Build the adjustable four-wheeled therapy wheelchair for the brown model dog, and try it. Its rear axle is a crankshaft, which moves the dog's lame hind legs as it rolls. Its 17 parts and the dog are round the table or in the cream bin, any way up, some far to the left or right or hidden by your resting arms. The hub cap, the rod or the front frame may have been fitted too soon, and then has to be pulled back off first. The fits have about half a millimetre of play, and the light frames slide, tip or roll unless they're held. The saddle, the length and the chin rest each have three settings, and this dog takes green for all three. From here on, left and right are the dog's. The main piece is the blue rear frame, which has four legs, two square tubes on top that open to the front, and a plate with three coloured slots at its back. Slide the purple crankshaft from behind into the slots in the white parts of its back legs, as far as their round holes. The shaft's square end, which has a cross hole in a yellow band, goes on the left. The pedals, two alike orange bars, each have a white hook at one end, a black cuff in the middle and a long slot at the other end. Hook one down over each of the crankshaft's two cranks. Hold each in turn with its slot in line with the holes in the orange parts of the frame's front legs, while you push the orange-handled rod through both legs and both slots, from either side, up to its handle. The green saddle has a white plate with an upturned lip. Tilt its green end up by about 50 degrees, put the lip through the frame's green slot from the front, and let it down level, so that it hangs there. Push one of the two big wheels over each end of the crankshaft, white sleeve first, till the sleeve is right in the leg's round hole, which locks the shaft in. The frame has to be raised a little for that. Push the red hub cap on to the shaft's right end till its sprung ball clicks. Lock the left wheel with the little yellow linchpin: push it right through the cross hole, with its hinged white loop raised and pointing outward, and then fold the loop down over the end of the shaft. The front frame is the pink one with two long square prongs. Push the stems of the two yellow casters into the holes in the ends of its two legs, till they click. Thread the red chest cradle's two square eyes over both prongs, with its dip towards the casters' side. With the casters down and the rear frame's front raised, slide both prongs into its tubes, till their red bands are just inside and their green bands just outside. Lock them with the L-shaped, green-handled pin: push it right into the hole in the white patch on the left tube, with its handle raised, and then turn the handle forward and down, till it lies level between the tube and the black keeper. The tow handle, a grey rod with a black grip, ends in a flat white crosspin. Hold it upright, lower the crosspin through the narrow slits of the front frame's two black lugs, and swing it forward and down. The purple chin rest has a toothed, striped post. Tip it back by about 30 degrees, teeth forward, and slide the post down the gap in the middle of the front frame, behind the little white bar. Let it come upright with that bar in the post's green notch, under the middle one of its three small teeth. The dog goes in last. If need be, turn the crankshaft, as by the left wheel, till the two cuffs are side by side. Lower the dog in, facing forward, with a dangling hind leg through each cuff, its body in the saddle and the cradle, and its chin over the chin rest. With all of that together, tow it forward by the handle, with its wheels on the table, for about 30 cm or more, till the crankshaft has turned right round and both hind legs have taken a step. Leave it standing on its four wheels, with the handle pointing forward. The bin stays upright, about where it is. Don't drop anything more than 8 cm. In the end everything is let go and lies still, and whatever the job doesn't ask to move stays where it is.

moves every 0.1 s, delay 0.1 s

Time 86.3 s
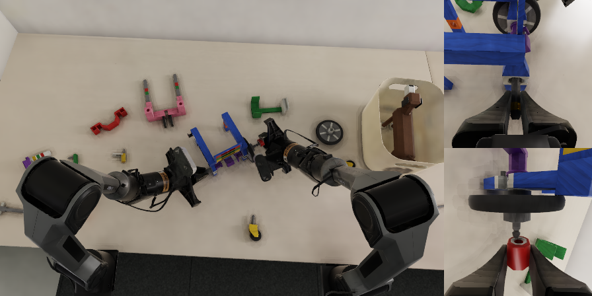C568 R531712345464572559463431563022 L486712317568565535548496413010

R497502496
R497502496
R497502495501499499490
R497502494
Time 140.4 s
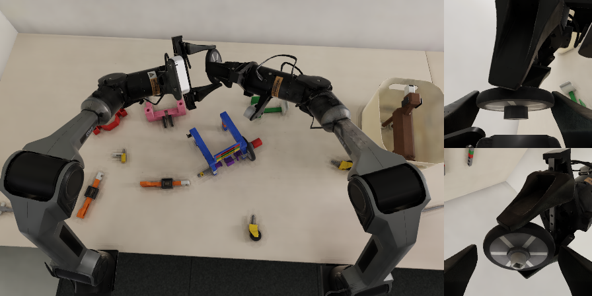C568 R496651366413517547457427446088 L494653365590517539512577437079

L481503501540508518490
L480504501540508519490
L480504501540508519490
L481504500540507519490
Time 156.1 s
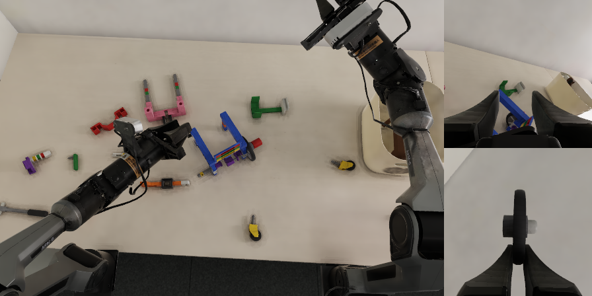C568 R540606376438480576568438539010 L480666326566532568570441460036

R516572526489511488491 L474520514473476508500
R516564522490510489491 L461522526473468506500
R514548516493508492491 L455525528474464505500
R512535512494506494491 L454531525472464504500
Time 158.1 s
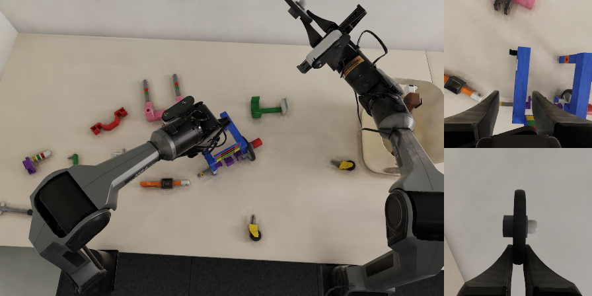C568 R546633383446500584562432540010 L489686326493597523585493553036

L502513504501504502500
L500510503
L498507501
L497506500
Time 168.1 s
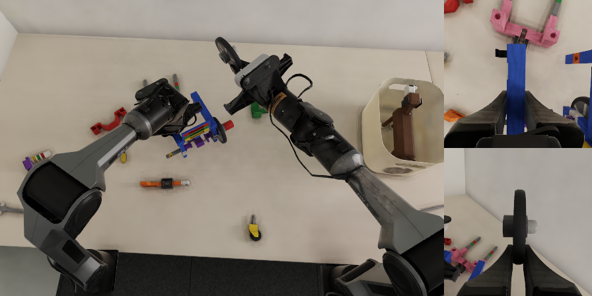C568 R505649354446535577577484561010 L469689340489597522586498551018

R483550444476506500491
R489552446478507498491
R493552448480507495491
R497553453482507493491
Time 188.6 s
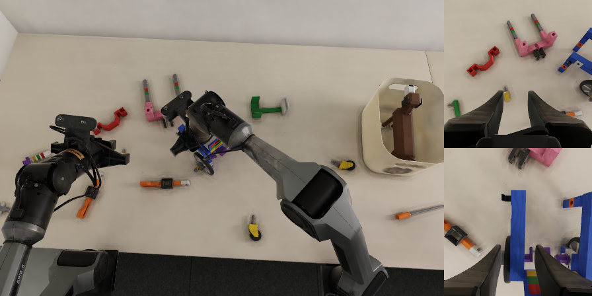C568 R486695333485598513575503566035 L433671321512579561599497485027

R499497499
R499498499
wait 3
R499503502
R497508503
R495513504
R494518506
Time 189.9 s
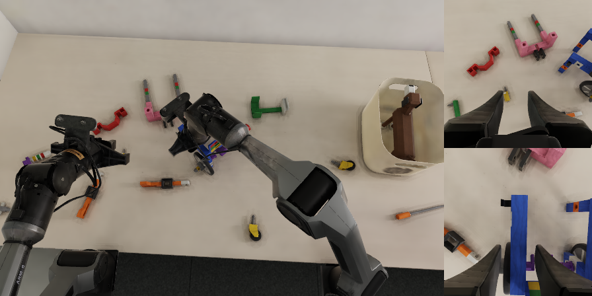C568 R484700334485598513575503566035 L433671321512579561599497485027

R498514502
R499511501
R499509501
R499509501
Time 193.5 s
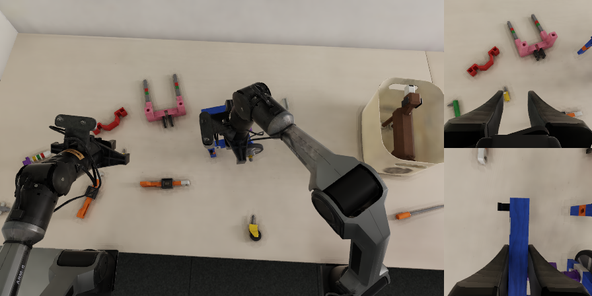C568 R510698331485599496474500597018 L433671321511579561599497485027

R520505484497472503490
R510506491497484502490
R503503496498494502490
R500503497499498502490
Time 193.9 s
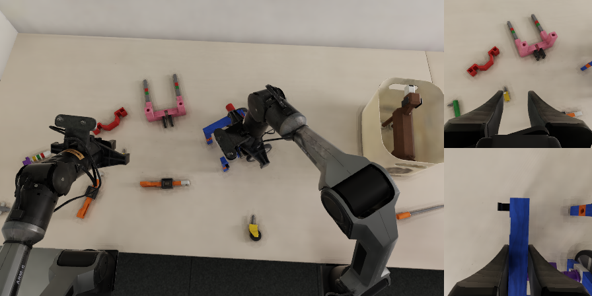C568 R515702328485598490452502588018 L433671321511579561599497485027

hold
R499498500
R499496501
R499496501
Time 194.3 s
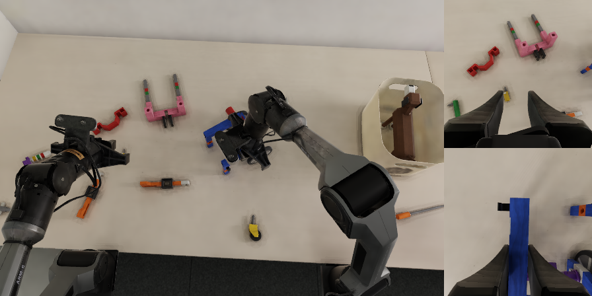C568 R515703327485598488451503587018 L433671321511579561599497485027

R499496501
R499496501
R499497501
R499497501
R499497501
R499497501
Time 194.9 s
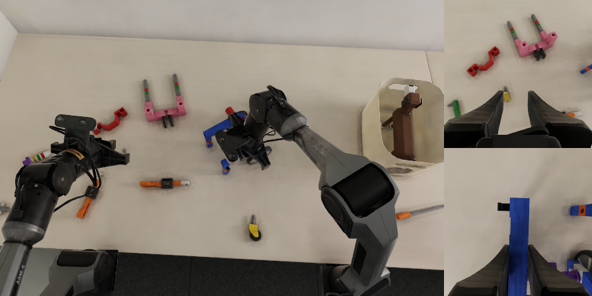C568 R515703327484598488451503587018 L433671321511579561599497485027

R500498501
R500498501
R500498500
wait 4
R499502500
R499504500
R499505500
R500506500
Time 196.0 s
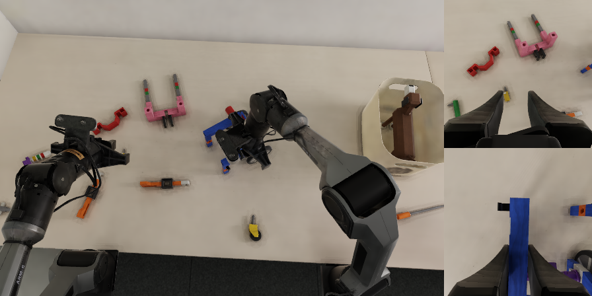C568 R515702327484598489451502587018 L433671321511579561599497485027

R500507499
R500508499
R500507499
R500507499
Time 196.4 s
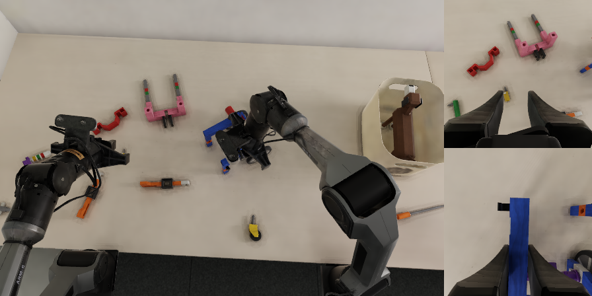C568 R515703327484598489451502587018 L433671321511579561599497485027

R500506499
R500506499
R500506499
R500506499
R500505499
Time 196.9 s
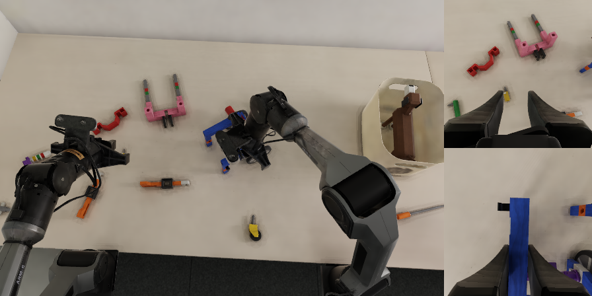C568 R515703328483598489451501587018 L433671321511579561599497485027

R500505499
R500504499
R500504499
R500504499
R500500500
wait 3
R497500498
R494500497
R492500495
R489500493
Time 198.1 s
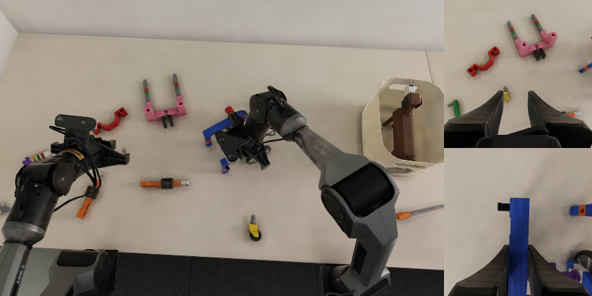C568 R514703328484598489451502587018 L433671321511579561599497485027

R488500492
R488500492
R488500492
R489500493
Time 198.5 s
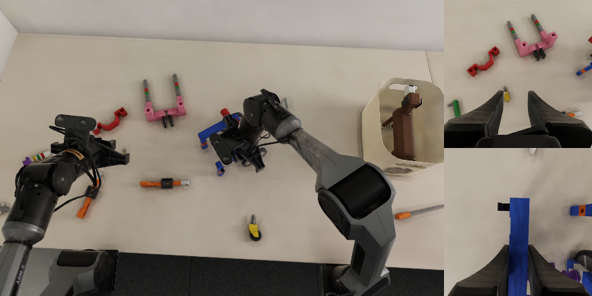C568 R511703326484598489451502587018 L433671321511579561599497485027

R491500494
R492500495
R492500495
R493500495
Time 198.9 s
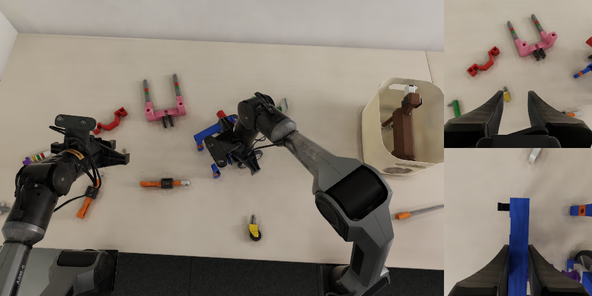C568 R508703324484598489451502587018 L433671321511579561599497485027

R493500495
R493500495
R495500496
R496500497
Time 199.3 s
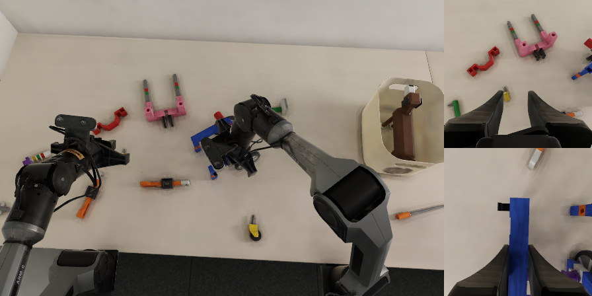C568 R506703323484598489451502587018 L433671321511579561599497485027

R498500498
hold
hold
hold
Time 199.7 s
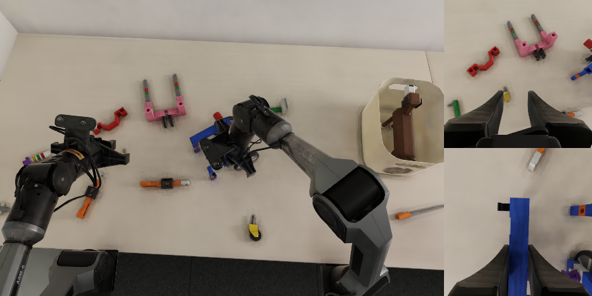C568 R506703323484598489451502587018 L433671321511579561599497485027

hold
hold
hold
hold
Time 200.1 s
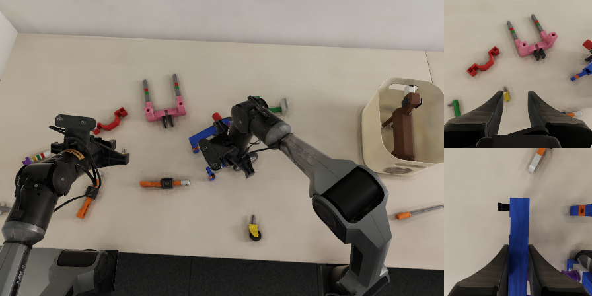C568 R505703323484598489451502587018 L433671321511579561599497485027

hold
R501500500501500500514
R501500500501500500509
R501500500500500500507
hold
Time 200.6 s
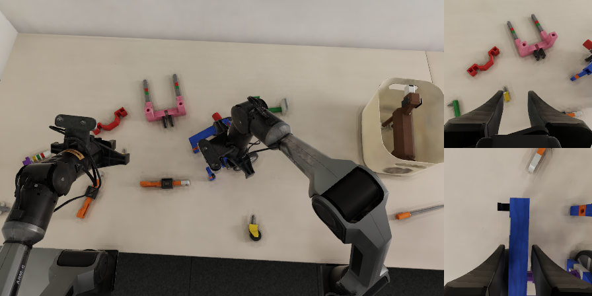C568 R505704323484598489451502587027 L433671321511579561599497485027

hold
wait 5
R501497501 L499506504496499499523
R501494501 L498511509491497499523
R502487502 L496525518482493498512
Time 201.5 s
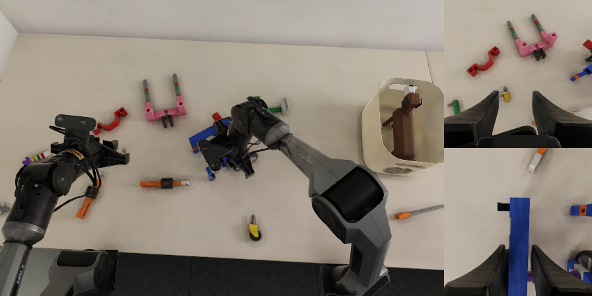C568 R505704323484598489451502587027 L433672322511580559599496486048

R503481502 L495536525474490498500
R506473505502503502500 L493547527469488498500
R509468508504506503500 L492554525467486499500
R515461513506513504500 L491555520469486500500
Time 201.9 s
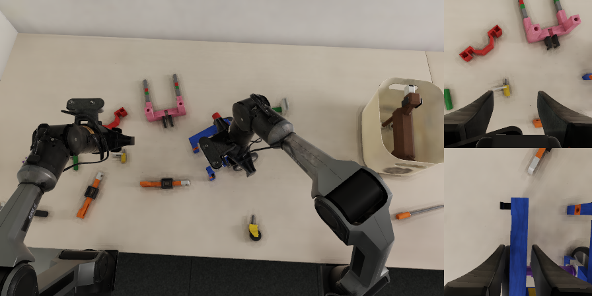C568 R506698323482598491452500588027 L432685331507594532600492500049

R521456515507519504500 L490556516470486502500
R533455515507529505500 L491550510476489502500
R543458513506536506500 L492543505481491502500
R550466510505541508500 L495531502488495501500
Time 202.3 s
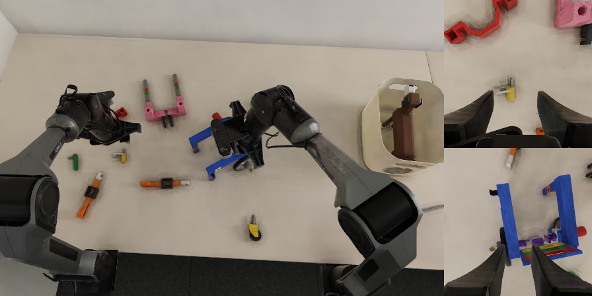C568 R515684327477597503478491597027 L430702336503600505599497515049

R552473509506544509500 L497522501493497501500
R553479506506545509500 L498511500497499501500
R553482503506545510500 L498505500
R553485499506545511500 L499502501
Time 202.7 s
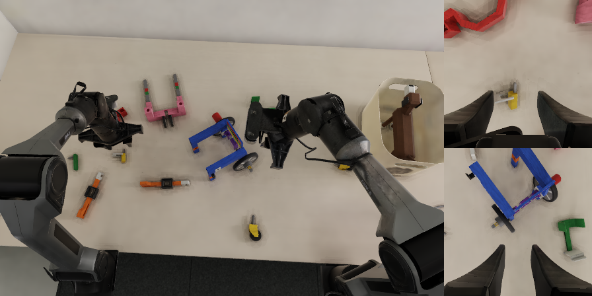C568 R532677327474594521527486595027 L429707336502600500599498517049

R552488496506544512500 L499502501
R551491493506544513500 L499502500
R551494491506544514500 L499502500
R549497488507543515500
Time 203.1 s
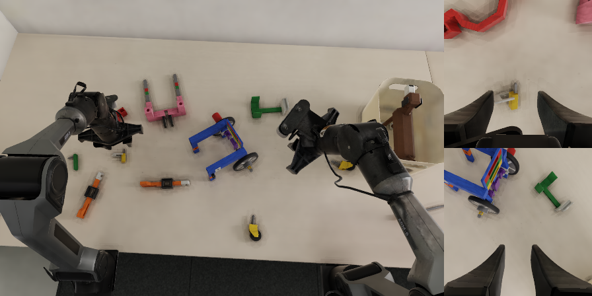C568 R549675322477590538571489570027 L429707336501600500599499517049

R548498486508543515500
R541500486508538514500
R536500487508534513500
R527500492507525510500
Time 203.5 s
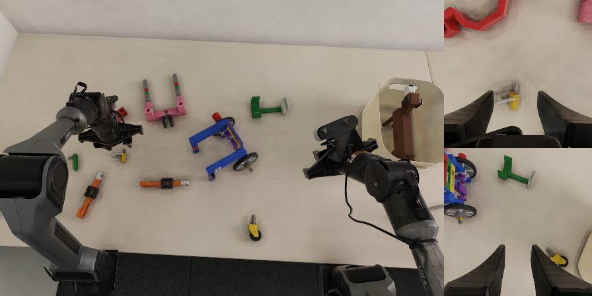C568 R561676315484584552595499531027 L429707336501600499599499517049

R520499495506519507500
R512498499505510503500
R506496502504505501500
R504496503503502500500
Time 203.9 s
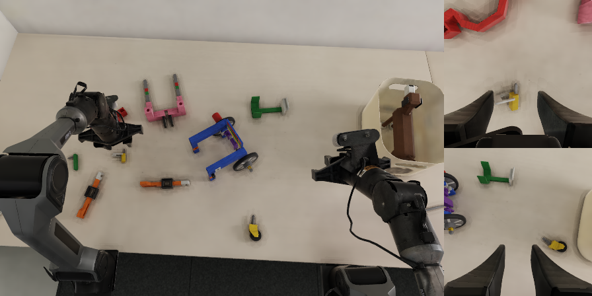C568 R565677313487581557599503517027 L429707336501600499599499517049

R503496503503502500500
R503496503503501500500
R503496503
R502497503
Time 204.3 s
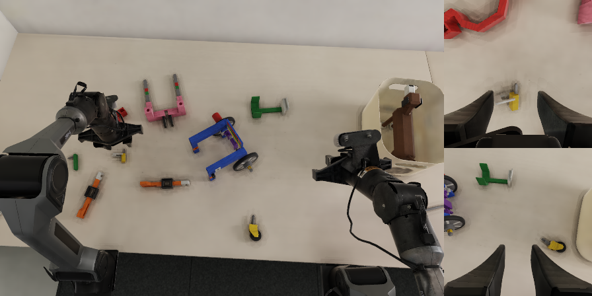C568 R566676314488580558599503516027 L429707336501600499599499517049

R501498502
hold
hold
hold
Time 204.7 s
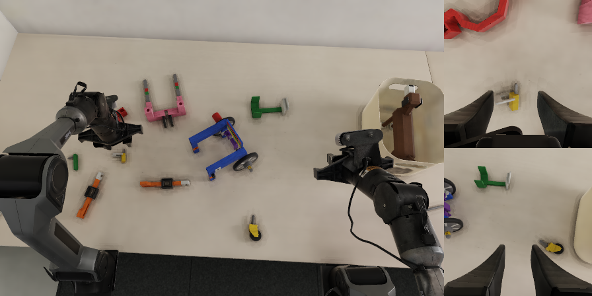C568 R566676314489580559599502516027 L429707336501600499599499517049

hold
L500503501500500500472
L500506502500500500472
L500505502500500500485
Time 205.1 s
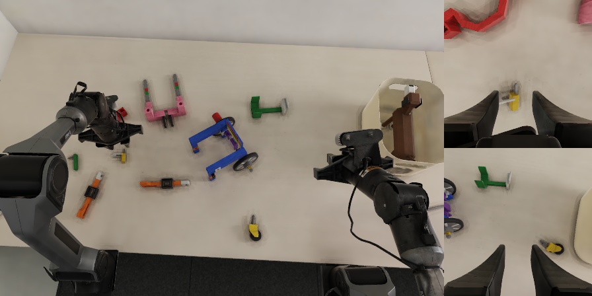C568 R566676314488580559599503516027 L429708336501600498599499517023

L500506503
L500507503
L500507504
L500508503
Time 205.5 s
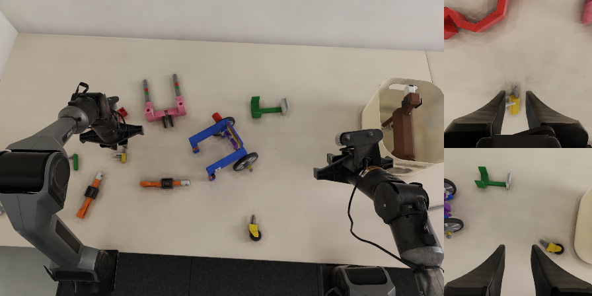C568 R566676314488580559599503516027 L429710336501600498599499517022

L500509502
L500509502502500500500
L500509501
L500510499
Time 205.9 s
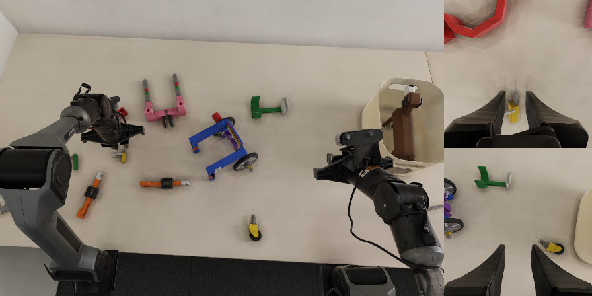C568 R566676314488580559599503516027 L429712338501600501598499517022

L500511496
L500511496
L500511496
L500510496
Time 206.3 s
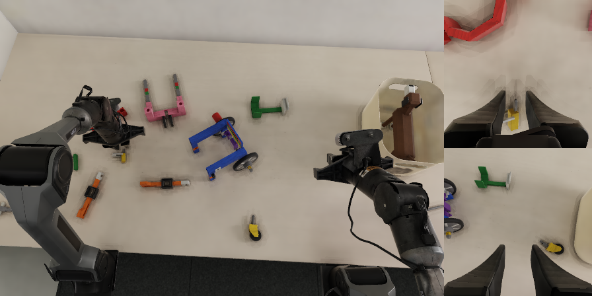C568 R566676314488580559599503516027 L429714338501600501598499517022

L500509496
L500508496
L500506496
L501504495
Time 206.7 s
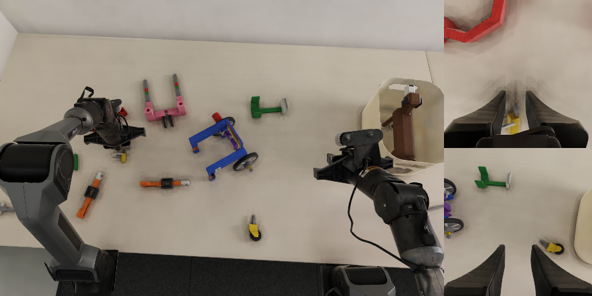C568 R566676314488580559599503516027 L429716338501600501598499517022

L501503495
L501503495
L501502497
L501501498
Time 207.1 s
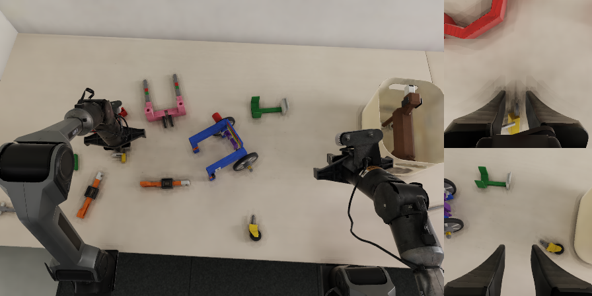C568 R566676314488580559599503516027 L429717337501600500598499517022

hold
L500500500500501499478
L500500500500501500478
L500500500500500500491
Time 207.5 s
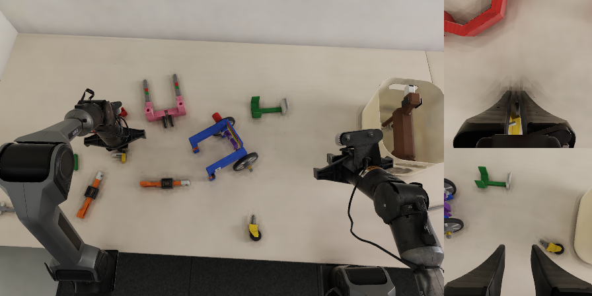C568 R566676314488580559599503516027 L429717337501600500599499517003

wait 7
L500497500
L500495500
L500488500
L500480500
L513473506503495496497
L525468512505491493497
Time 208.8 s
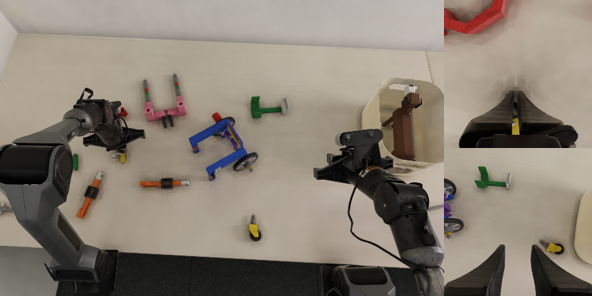C568 R566676314488580559599503516027 L429714337502600500598498518003

L543466519507484488497
L557465522508480484497
L566464522508477480497
L569462520507477478497
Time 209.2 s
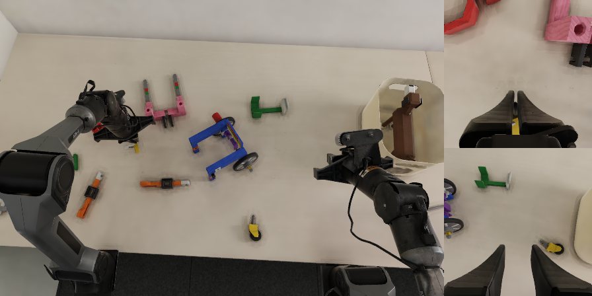C568 R566676314488580559599503516027 L445705342515598508592483536003

L569459517505477477497
L569456515504478476497
R492497503500501504500 L568452512502479475497
R484495507499502509500 L567450510501480474497
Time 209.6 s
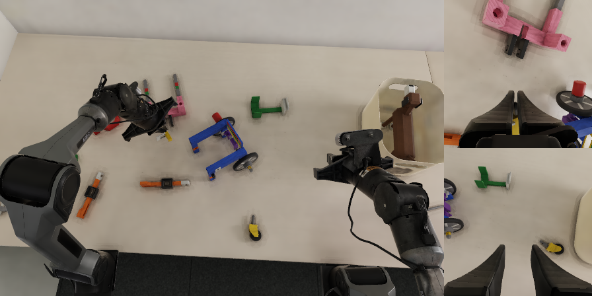C568 R566676314488580559599503516027 L467695345536592516574462556003

R467488515499504519500 L566448506499481474497
R453483521498505527500 L565446503498482473497
R442479524496506533500 L564443499496483473497
R438477524494506535500 L562441496495485473497
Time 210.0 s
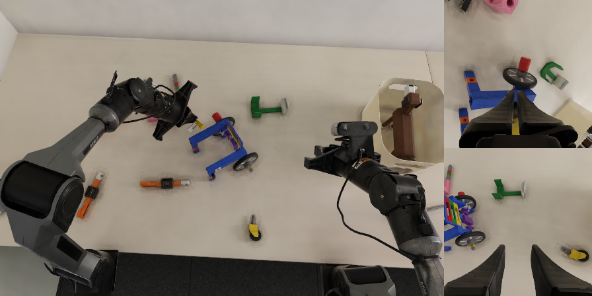C568 R553672320472576559596527511027 L488681345555581522548448571003

R437475523492506536500 L554444494494487475497
R437474522491506536500 L547448492494489477497
R437474520489506536500 L534458494495492482497
R438473519488506535500 L525466495497495486497
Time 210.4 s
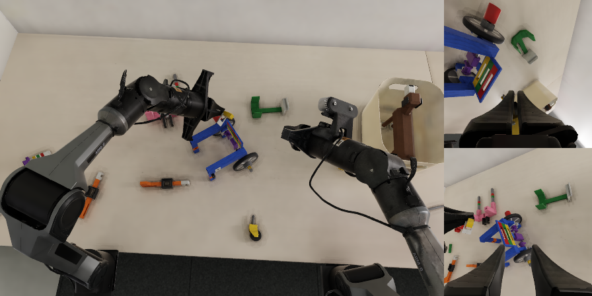C568 R532663327448564556578563500027 L503668342570568523526447581003

R446478516488505530500 L515475498499497492497
R454482514489504525500 L508482500501498495497
R467493512493503515500 L504485501502499497497
R477501510496501508500 L503486502503500498497
